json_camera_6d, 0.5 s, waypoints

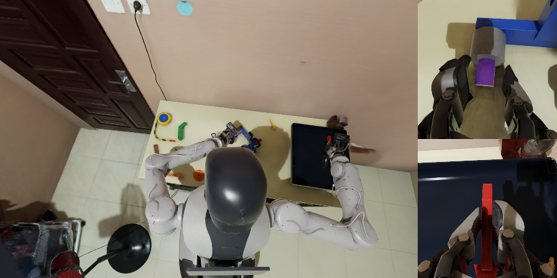R 731 20 1157, 20 -59 78, 98 19 -10, 12. L 164 -32 1274, 65 -36 68, 64 74 -22, 36. Camera 1227, -1 -34 -94
{"right": {"position": [0.731, 0.020, 1.157], "rotation": [0.088, -0.784, -0.615, 0.976, 0.191, -0.105], "gripper": 0.012}, "left": {"position": [0.164, -0.032, 1.274], "rotation": [0.419, -0.574, -0.703, 0.639, 0.737, -0.221], "gripper": 0.036}}

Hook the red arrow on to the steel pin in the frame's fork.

{"right": {"position": [0.689, -0.036, 1.146], "rotation": [0.034, -0.849, -0.528, 0.987, 0.111, -0.115], "gripper": 0.000}, "left": {"position": [0.128, -0.014, 1.240], "rotation": [0.423, -0.576, -0.700, 0.641, 0.736, -0.218], "gripper": 0.036}}
